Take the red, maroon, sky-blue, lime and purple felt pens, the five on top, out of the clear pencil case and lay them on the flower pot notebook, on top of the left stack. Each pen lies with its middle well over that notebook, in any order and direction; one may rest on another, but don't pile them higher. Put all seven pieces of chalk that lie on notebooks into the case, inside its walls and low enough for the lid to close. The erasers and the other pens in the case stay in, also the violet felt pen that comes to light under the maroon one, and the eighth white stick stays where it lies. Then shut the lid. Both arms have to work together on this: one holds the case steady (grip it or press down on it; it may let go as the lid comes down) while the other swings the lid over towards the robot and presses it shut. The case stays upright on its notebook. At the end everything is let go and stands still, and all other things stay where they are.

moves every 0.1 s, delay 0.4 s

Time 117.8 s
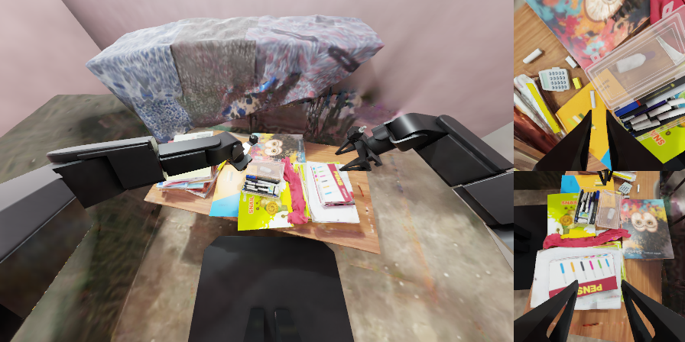C559 R565605321442581505508500600063e628566256 L480632335513598516574501433021e409558295

L495507504e500508495
L495504503e498506495
L497500504
L499496506
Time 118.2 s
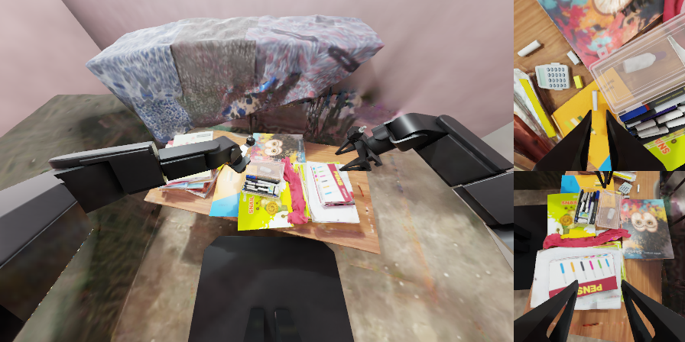C559 R565605321442581505508500600063e628566256 L479635335514598516576500434021e408560294

L499495506
L499495506
L499496506
L499497504
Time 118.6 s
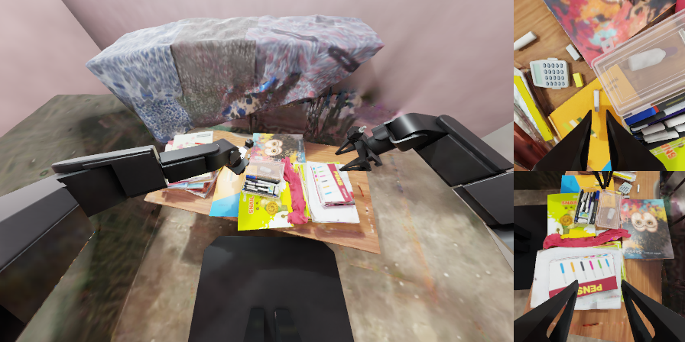C559 R565605321442581505508500600063e628566256 L478638335514598515576500435021e408562293

L499498503
L499498502
L499499502
hold
L499503500
